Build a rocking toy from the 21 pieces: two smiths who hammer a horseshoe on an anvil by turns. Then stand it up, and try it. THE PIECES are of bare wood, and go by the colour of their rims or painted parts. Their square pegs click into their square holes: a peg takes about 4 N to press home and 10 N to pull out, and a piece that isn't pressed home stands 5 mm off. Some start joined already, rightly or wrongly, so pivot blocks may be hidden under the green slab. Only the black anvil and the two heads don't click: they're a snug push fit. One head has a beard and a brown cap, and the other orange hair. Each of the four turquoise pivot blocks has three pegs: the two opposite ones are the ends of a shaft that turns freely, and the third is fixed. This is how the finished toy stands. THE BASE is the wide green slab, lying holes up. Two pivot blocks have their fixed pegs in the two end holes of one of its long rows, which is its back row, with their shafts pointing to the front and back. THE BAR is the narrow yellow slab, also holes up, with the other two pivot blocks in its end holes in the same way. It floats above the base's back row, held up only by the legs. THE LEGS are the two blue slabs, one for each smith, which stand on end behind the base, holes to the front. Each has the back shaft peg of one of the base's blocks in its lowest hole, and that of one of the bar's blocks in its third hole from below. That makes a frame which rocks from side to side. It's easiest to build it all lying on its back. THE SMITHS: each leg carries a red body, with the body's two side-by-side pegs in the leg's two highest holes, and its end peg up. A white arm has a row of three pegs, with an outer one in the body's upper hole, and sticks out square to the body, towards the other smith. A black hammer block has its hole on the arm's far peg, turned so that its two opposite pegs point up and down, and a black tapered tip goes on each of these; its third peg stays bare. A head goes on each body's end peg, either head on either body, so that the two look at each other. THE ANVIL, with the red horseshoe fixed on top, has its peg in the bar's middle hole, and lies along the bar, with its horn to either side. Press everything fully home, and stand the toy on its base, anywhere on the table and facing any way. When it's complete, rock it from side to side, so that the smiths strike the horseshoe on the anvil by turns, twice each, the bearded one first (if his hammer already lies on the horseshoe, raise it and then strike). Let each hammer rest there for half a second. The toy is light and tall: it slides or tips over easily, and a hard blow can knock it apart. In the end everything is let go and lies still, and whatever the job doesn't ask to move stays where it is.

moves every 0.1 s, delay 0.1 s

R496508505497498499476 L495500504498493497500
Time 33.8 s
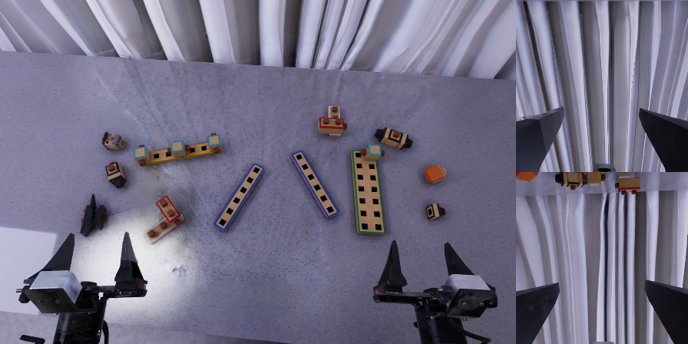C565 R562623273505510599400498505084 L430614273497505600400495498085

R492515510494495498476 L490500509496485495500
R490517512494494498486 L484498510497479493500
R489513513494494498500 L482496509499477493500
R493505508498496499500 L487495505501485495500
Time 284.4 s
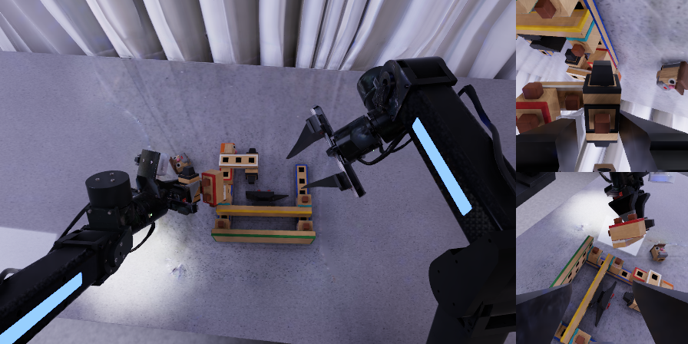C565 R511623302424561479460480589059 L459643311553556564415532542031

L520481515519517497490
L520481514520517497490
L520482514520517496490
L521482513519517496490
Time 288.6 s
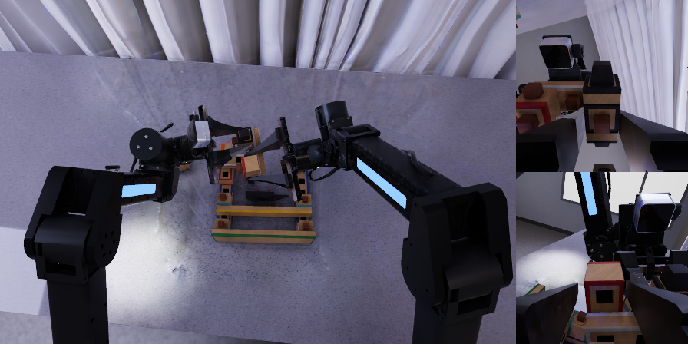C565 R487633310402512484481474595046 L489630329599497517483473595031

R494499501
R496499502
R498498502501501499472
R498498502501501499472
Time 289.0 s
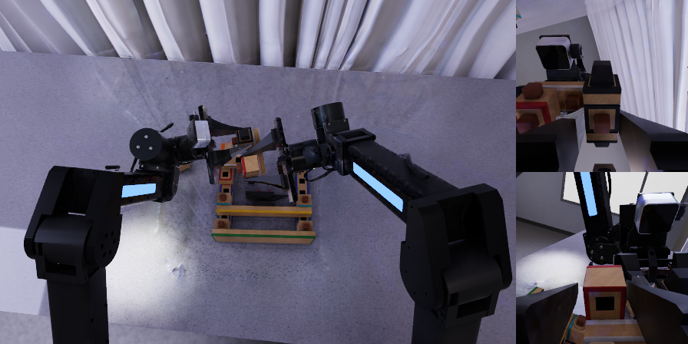C565 R485633310402512484481474595035 L489630328599497517483473595031

R499499502501501499483
R499499501501501499487
R499498501501501499487
R499498501501501499487
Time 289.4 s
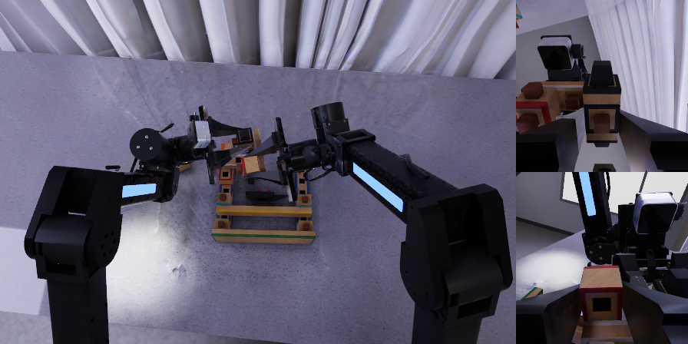C565 R485633310402512485482475595031 L489630328599497516484473595031

R499499501
hold
hold
hold
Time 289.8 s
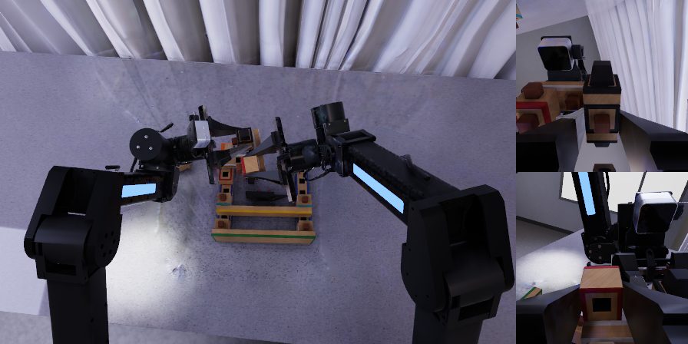C565 R485633310402513485482474595031 L489630328599497517483473595031

hold
hold
L500500500500500500514
L500500499500500500512
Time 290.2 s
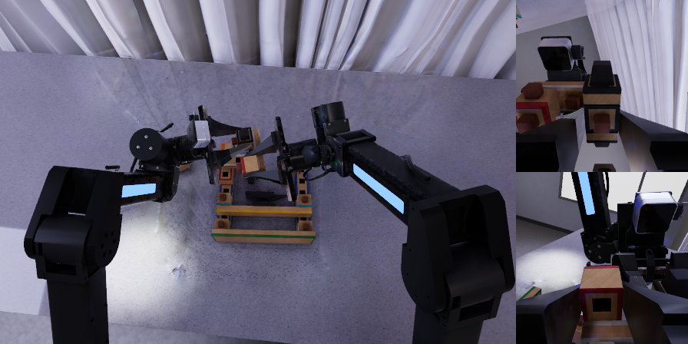C565 R485633310402513485482474595031 L489630329599497517483473595034

L500501499500501500509
hold
hold
L500502498
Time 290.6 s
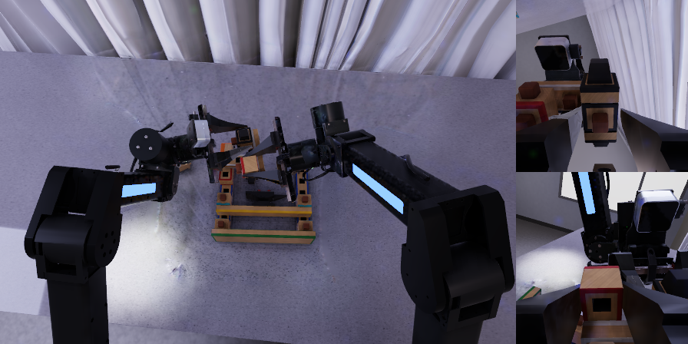C565 R485633310402514485482474595031 L489630329599497517483472595042

L500501499
hold
hold
L492501498
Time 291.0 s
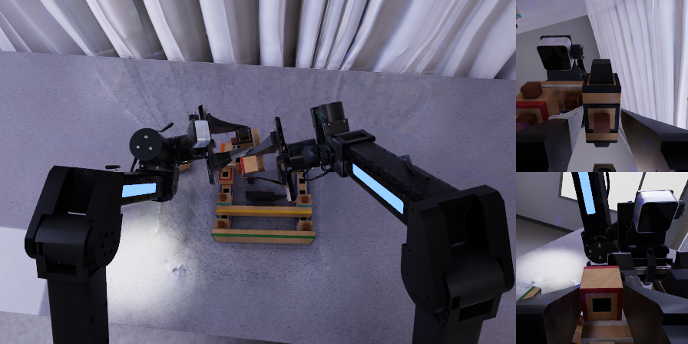C565 R485633310402514486482474595031 L489630328599497516483473595042

R499500500 L483501497
L473501496
L469501495
L475491496500499500500
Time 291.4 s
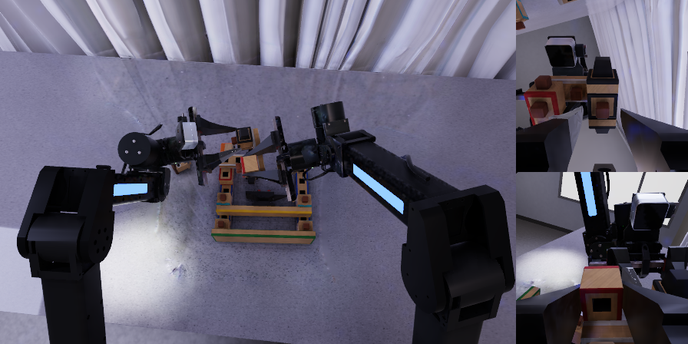C565 R485633310402513486483474595031 L480631327599497516483473595042

L482481498500498500500
R501502499507497499490 L486474499499498500500
R502503498515494498490 L485473500499497500500
R503506497519492497490 L483475501498497500522
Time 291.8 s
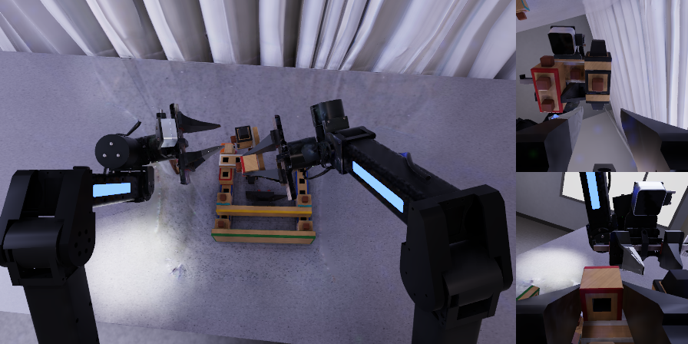C565 R485632310402515483479466592031 L474624327598497519481474595042

R504511496520492497490 L483475501498497501522
R505512496520492496490 L483475501498497501512
R505511497521492496490 L482476501498497501500
R505509498521492497490 L482478500498496501500
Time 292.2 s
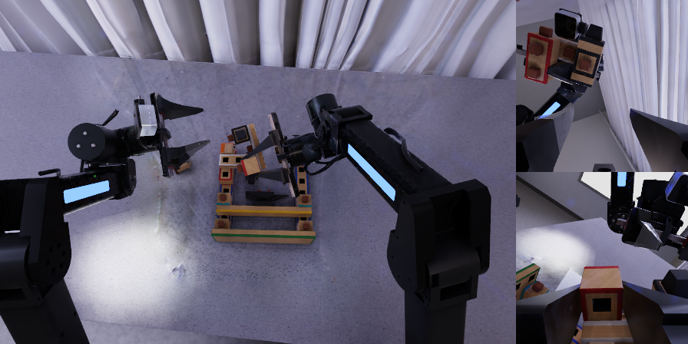C565 R486634310405522478469445578031 L467615328597499523478476595064

R505509498521492497490 L481478500498496501500
R505510497521492496490 L480478501498496501500
R505510498521492496490 L479480501498495502500
R505510498521492497490 L478481501497494502500
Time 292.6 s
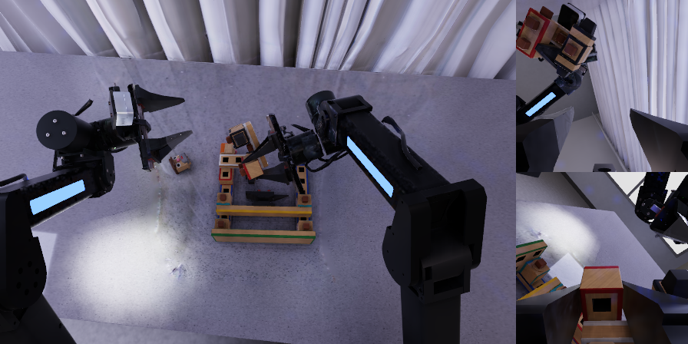C565 R487635310408531477461428557031 L459608328596501528473479594064

R505509498520491497490 L477484501497494503500
R505509498520491496490 L475491501496494503500
R504508498521491496490 L474495500496493504500
R504509498521491496490 L475503500496493505500
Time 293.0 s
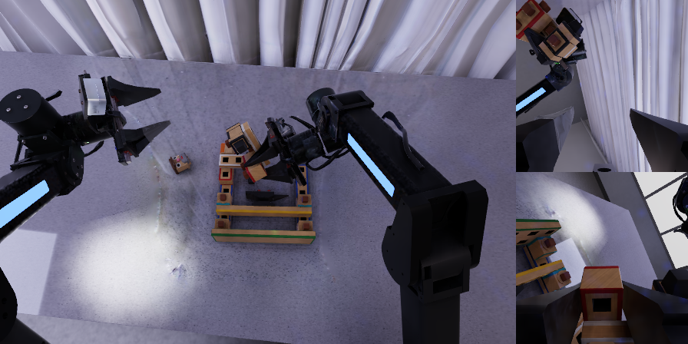C565 R489638310411540476454418533031 L450603329593506536466484593064

R504506499522491497490 L476508500496493505500
R504505499522491497490 L478514500495493506500
R504506499522491497490 L479516500495494506500
R504506499523491497490 L482520500495495506500
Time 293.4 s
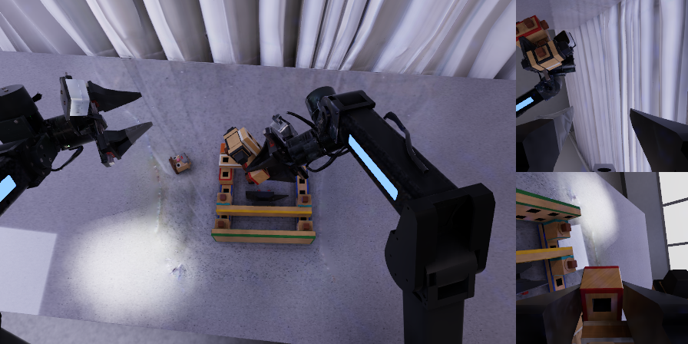C565 R490639309415548478450414506031 L441607330589515543458488590064

R504506500523491497490 L484525500495495505500
R504505501523491497490 L487526500496496505500
R503505501522491497490 L489525500497497505500
R503505501522491497490 L491526500497498505500
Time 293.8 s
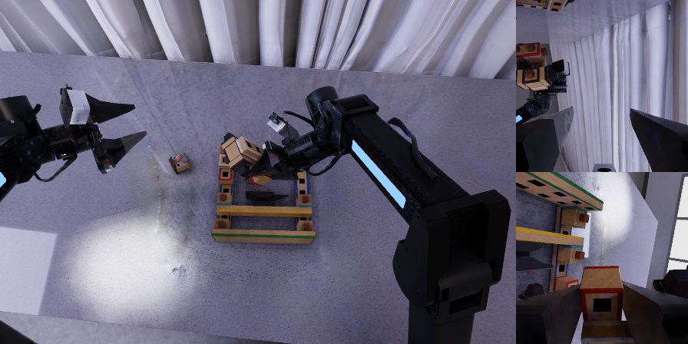C565 R491641309418555483448417478031 L436618330586523546454493589064

R504505501523492497490 L493526501497498504500
R504505501523492497490 L495526501498498504500
R504504503523491497490 L496526501498498503500
R503504503523491497490 L497526501499499503500
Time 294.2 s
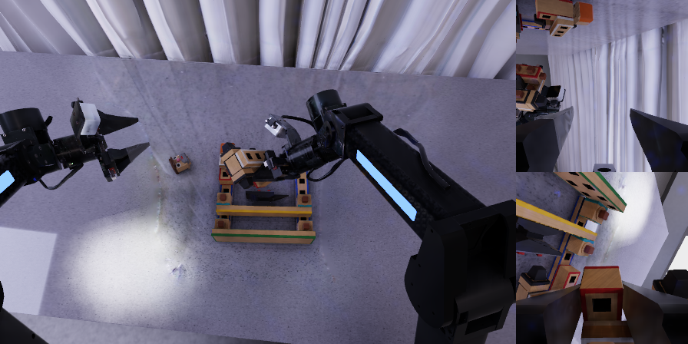C565 R492642309421561491450428453031 L434628330584529547452496588064

R504505502523491497490 L498526501499499503500
R503504502523491497490 L499526501499499503500
R503503503523492497490 L499526502500499503500
R503503504523492497490 L501526502500500503500
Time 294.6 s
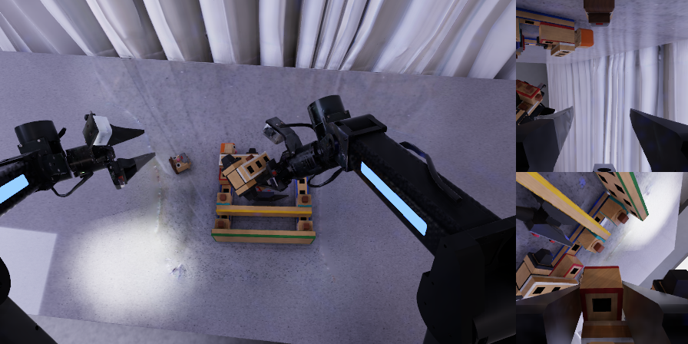C565 R493643309424565499454444431031 L434639330582533547451498587064

R503503504523492497490 L501526501500500503500
R503503504523491497490 L502526501500500502500
R503503504523491497490 L502526502500500502500
R503502504523492497490 L502526502500500502500
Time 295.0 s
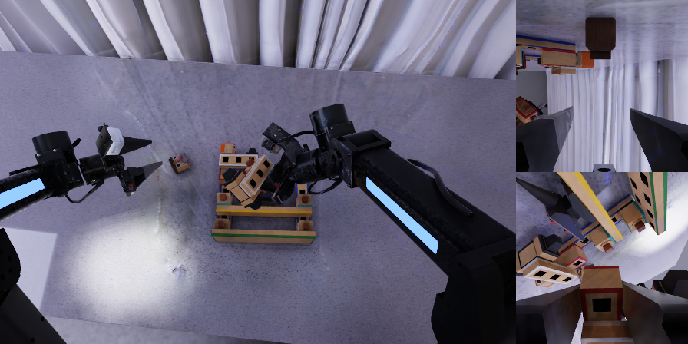C565 R494644309425566508462466414031 L435650330581535546451499587064

R503502504523492497490 L503526502499500502500
R503501504522493498490 L503524501
R503501504519494498490 L503520501500499502500
R502501504515495498490 L501515502
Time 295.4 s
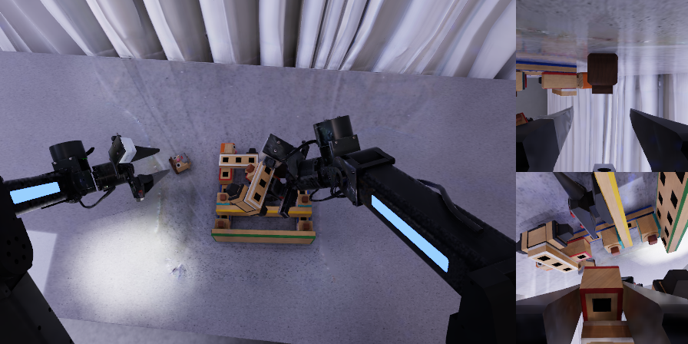C565 R495645309425564517470490405031 L436660330580538546451500587064

R501500505510497498490 L500508502
R501500504508498498490 L501507501500500501500
R502500503508498498490 L501507501
R502500502508498498490 L501508501
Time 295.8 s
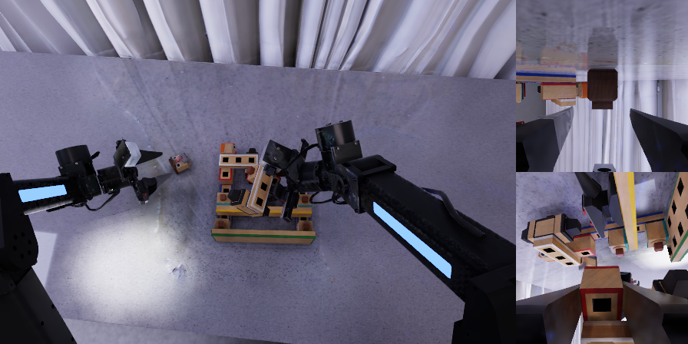C565 R495645309425563520474500403031 L436664330580539546450500587064

R501500502508498499490 L501507501
R501500503508498499490 L501506502
R501500503507498499490 L502506502
R502500503506499498490 L501505501500500500500
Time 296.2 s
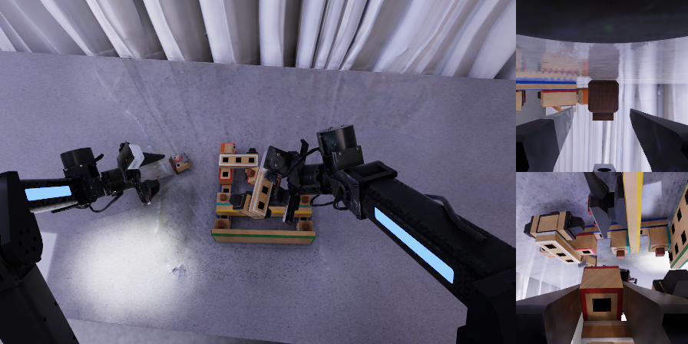C565 R495645309425562522477507403031 L436667330580539546450500587064

R502500503504500499490 L501502501
R501500503503500499490
R501500503
R501500502
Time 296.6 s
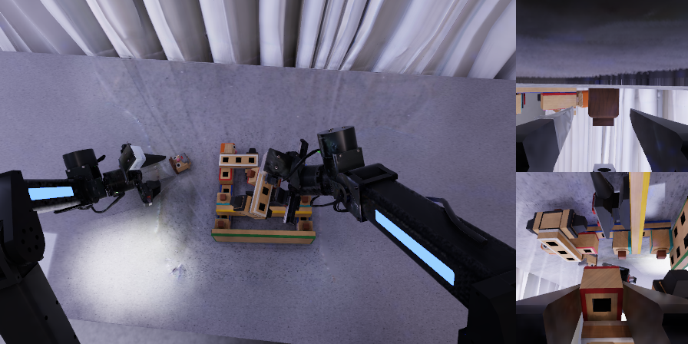C565 R495645309425562523478510403031 L437668330580539546450500587064

R501500502
R501500502
hold
hold
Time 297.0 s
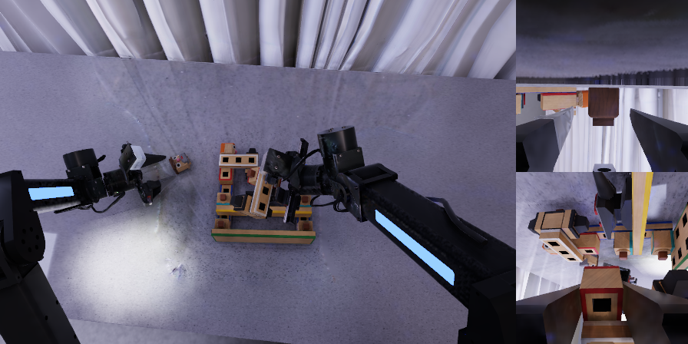C565 R496645310425562524478511403031 L437668330580539546450500587064

hold
L504502503
L509504506
L511505507
L510505507
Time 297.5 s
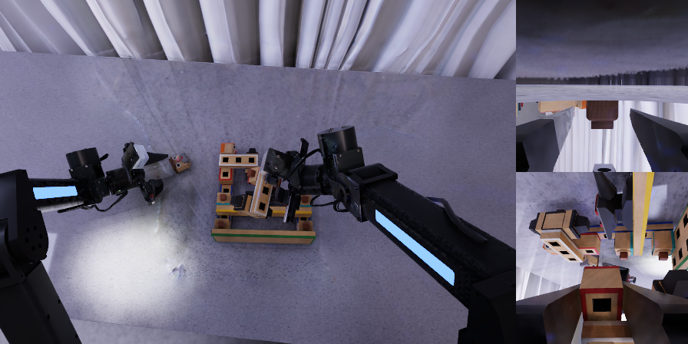C565 R496645310425562524478511403031 L440669332580539546450499587064

L508504506
L505504505
L504503504
L504503503
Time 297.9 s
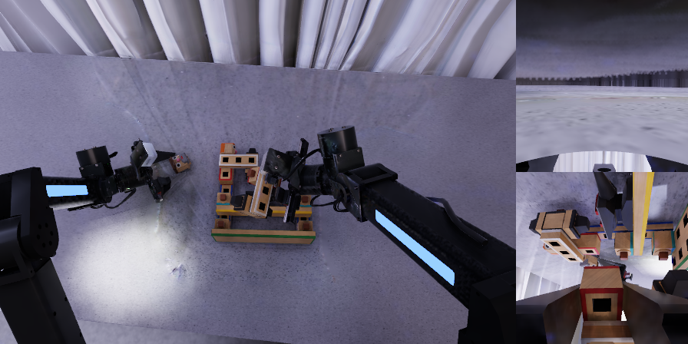C565 R496645310425562524478511403031 L442670334580539546450499587064

L505503504
L504503502
L502502501
L501502501
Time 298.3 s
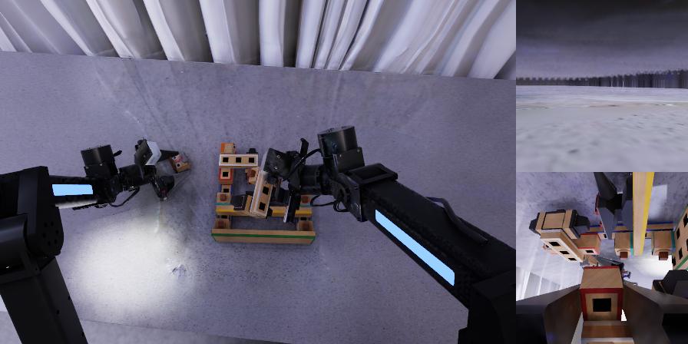C565 R496645310425562524478511403031 L444670335580539546450499587064

L501502501499499500460
L501502501500500500460
L501501500500500500473
L500501499500500500487
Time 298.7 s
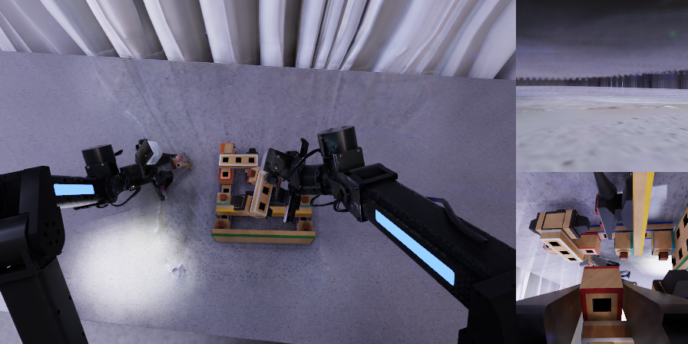C565 R496645310425562524478511403031 L444671335580539546450499587036

L500501499499500500487
L500501499499500500487
hold
hold
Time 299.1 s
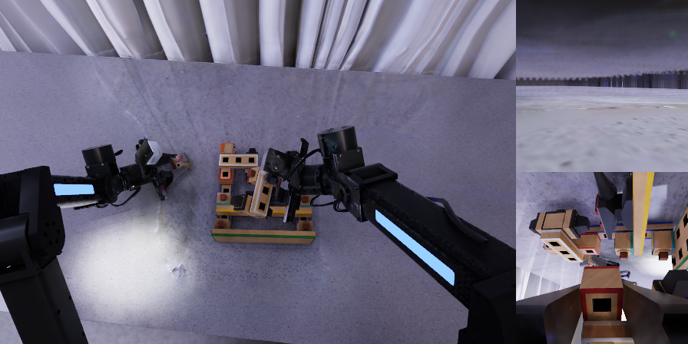C565 R496645310425562524478511403031 L444671335580539546450499587036

R500499500 L500495500
R499499500 L500488500
R498498500 L500480500
R498498500 L500473501
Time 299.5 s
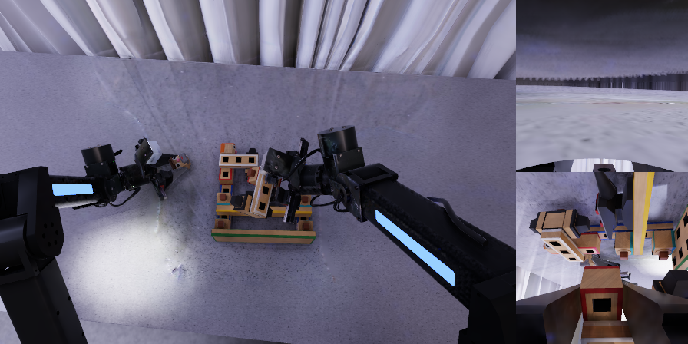C565 R496645310425562525478512403031 L444668335579540546450501586036

R497497500 L505475499508505504490
R496498499 L510480495514509507490
R495497499 L513482492517512509490
R494496499 L514481492518513509490
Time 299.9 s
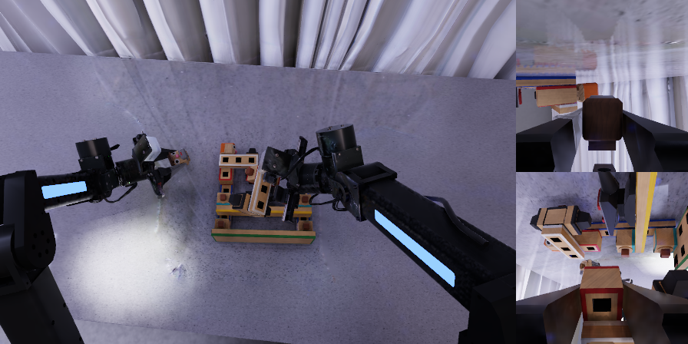C565 R494644310425562525478512403031 L447662333580541544457488589036

R496497500 L514479492519514509490
R498499499 L515479492519514509490
L515480492518514509490
L515480492518513509490
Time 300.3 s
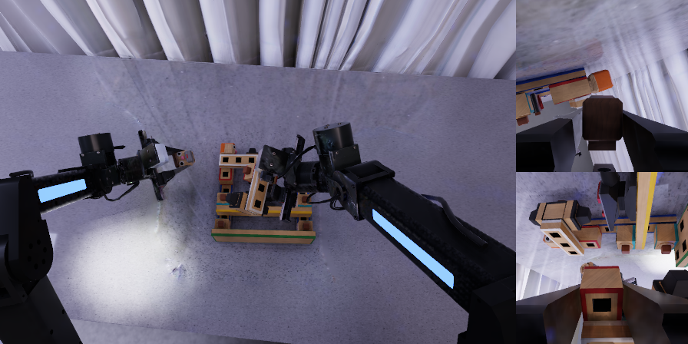C565 R494643310425562525478512403031 L452656329582541540475464590036

L514480491518513509490
L514480492518513509490
L513481492518513509490
L513481492518513510490
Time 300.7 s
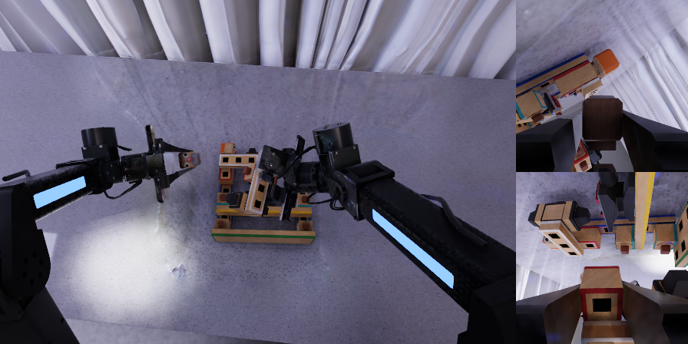C565 R494643310425562525478512403031 L457650326584542535494444583036

L513481492518512510490
L513481492517512510490
L513482492517512510490
L513482492517512510490
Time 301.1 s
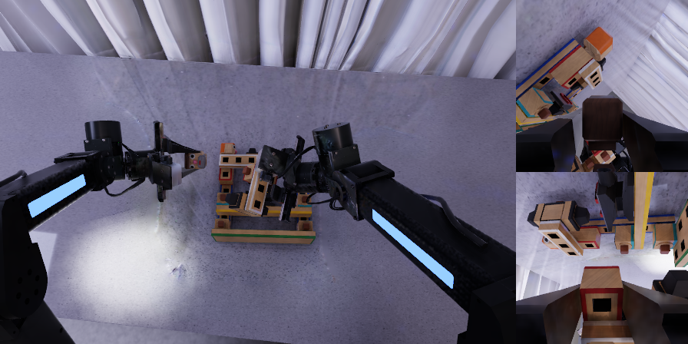C565 R493643310425562524478511403031 L462645322583546532513428568036

L513482493517513509490
L513482493517513509490
L513482492517512509490
L513481492518512510490
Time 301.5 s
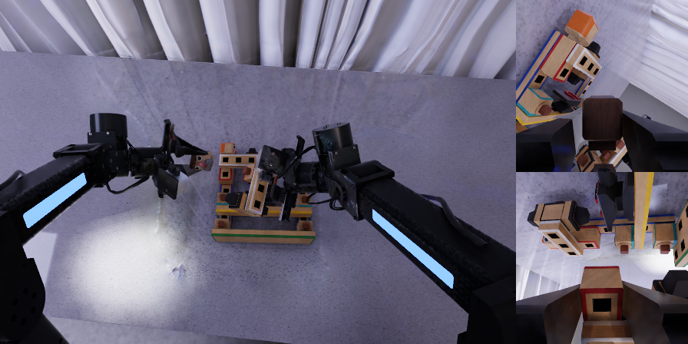C565 R493643310425562524478511403031 L467640319582549528532419549036

L513481492517512510490
L513482491517512509490
L513482492517512509490
L512482492517512509490
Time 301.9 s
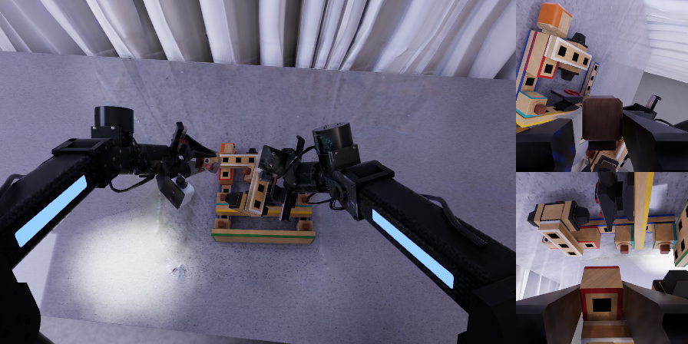C565 R493643310425562524478511403031 L472634315581553527547415525036

L512482492517512510490
L512481492517512510490
L513482493517512510490
L511483493515511509490
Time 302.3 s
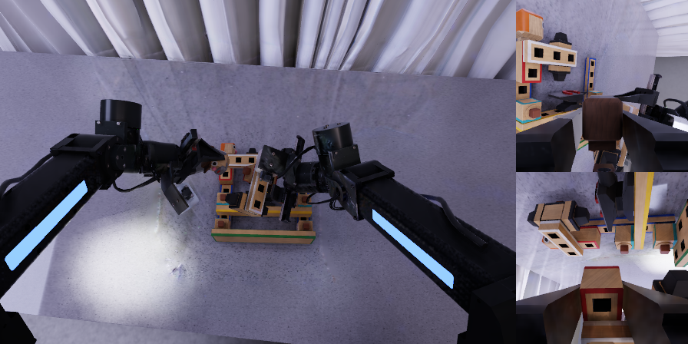C565 R493643310425562524478511403031 L476629312578557526559419499036

L507487495511508506490
L507491496509506504490
L508493497508505504490
L509493497507505503490
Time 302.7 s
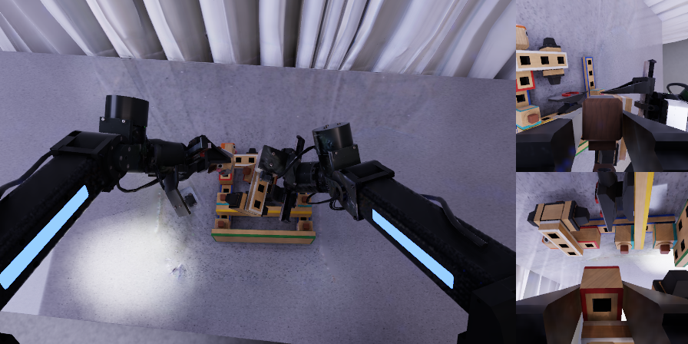C565 R493643310425562524478511403031 L479627310576559525564424484036

L507493498507504503490
L506493499506503502490
L506496500504502501490
L506499500
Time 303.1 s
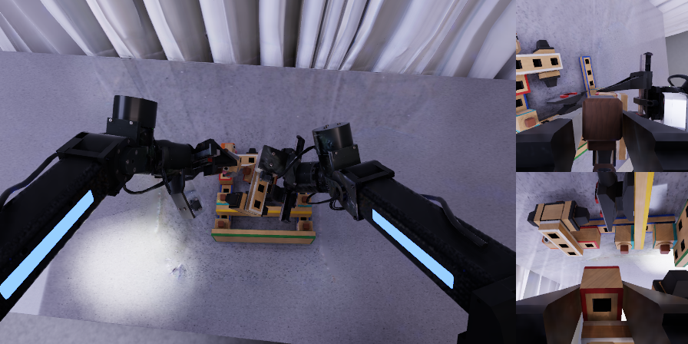C565 R493643310425562524478511403031 L482627309576560525565427478036

L504499500
L502497501
L500496501
L500496501
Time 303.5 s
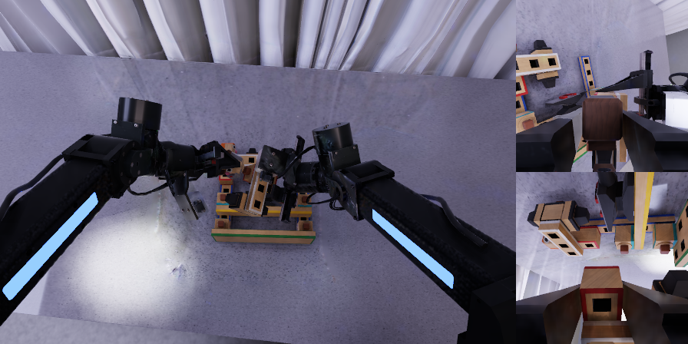C565 R493643310425562524478511403031 L482628309576560525565428477036

L500496501
L500496501
L500496501
L500496501
L500497501
hold
